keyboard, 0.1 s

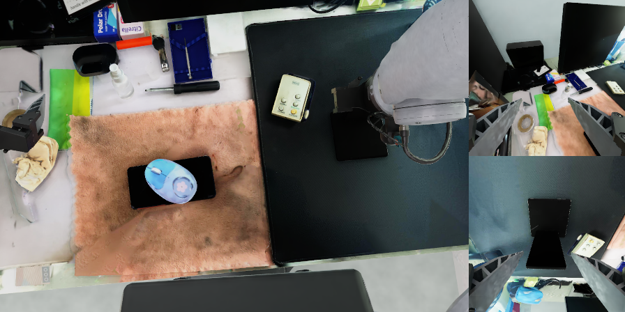R 216 774 282, -2 96 26, -100 0 -9, 82. L -308 665 245, 17 61 77, 98 -1 -21, 83. Camera 859, 0 97 24, 100 0 0

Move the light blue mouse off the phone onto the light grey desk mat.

R> a1 r14 s2
